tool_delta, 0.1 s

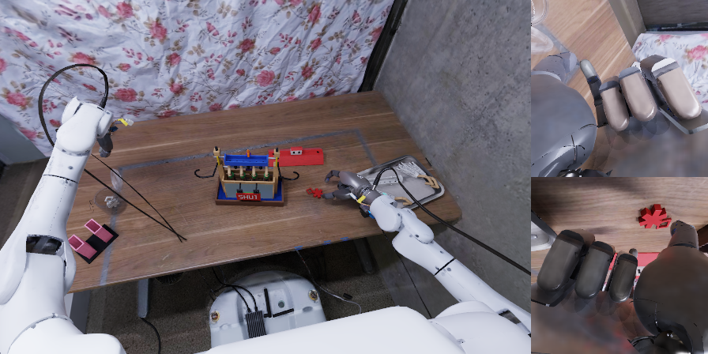R 227 824 510, -50 85 17, -33 0 -95, 56, tips -51 -123 239, -52 -191 244, -20 -140 138, -1 -142 133, 16 -150 128. L -526 661 545, -53 76 -37, -54 2 84, 6, tips -78 153 209, -78 172 214, -43 153 124, -25 150 119, -9 162 112. Camera 878, 0 83 57, 100 0 0

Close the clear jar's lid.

R500500500500500500502t500500500i500500500m500500500r500500500 L491506485503517498498
